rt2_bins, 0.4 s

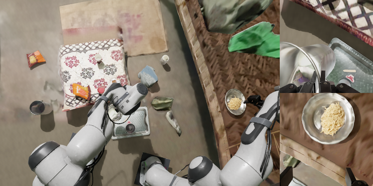R 536 -579 592, 0 0 -100, -52 -85 0, 85. L 336 102 280, -33 21 -92, 75 -54 -39, 8. Camera 289 115 1386, 17 -10 -98, 28 -95 15

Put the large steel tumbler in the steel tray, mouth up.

0 128 128 128 128 128 128 7 120 107 87 128 129 146 255
